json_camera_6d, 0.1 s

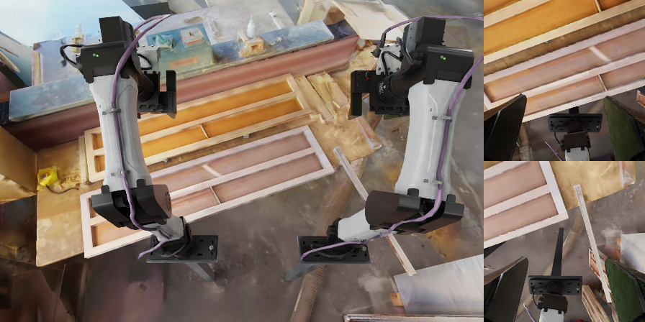R 320 -119 669, -1 -1 100, 100 0 1, 87. L -222 -123 682, 1 2 100, 100 0 -1, 87. Camera 856, 0 -48 -88
{"right": {"position": [0.320, -0.119, 0.669], "rotation": [0.001, -1.000, -0.006, 1.000, 0.001, 0.008], "gripper": 0.087}, "left": {"position": [-0.222, -0.123, 0.682], "rotation": [0.003, -1.000, 0.019, 1.000, 0.003, -0.013], "gripper": 0.087}}

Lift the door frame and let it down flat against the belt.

{"right": {"position": [0.320, -0.119, 0.669], "rotation": [0.001, -1.000, -0.006, 1.000, 0.001, 0.008], "gripper": 0.087}, "left": {"position": [-0.220, -0.126, 0.699], "rotation": [0.078, -0.996, 0.045, 0.997, 0.077, -0.032], "gripper": 0.087}}
